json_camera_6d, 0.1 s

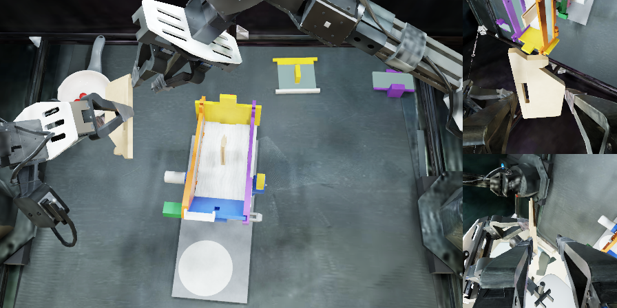R -113 -95 584, -70 41 59, 68 11 72, 26. L -162 -49 590, 62 -15 77, -76 15 63, 53. Camera 868, -1 -35 -94
{"right": {"position": [-0.113, -0.095, 0.584], "rotation": [-0.229, -0.906, 0.356, 0.682, 0.112, 0.723], "gripper": 0.026}, "left": {"position": [-0.162, -0.049, 0.590], "rotation": [0.211, 0.977, 0.017, -0.759, 0.152, 0.633], "gripper": 0.053}}

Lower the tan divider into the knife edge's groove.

{"right": {"position": [-0.110, -0.095, 0.568], "rotation": [-0.238, -0.910, 0.340, 0.662, 0.104, 0.742], "gripper": 0.025}, "left": {"position": [-0.161, -0.049, 0.591], "rotation": [0.213, 0.977, 0.018, -0.758, 0.154, 0.634], "gripper": 0.012}}
